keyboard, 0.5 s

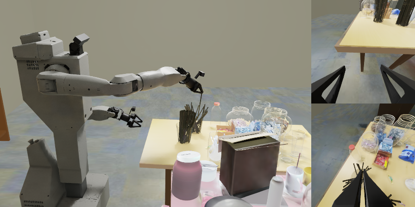R 298 581 1811, 71 64 28, 32 5 -94, 5. L -114 886 1991, 92 38 -8, -8 -2 -100, 89. Base. Camera 881, 0 34 94, 100 0 0

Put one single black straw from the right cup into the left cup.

R> a3 f50 s1 x3
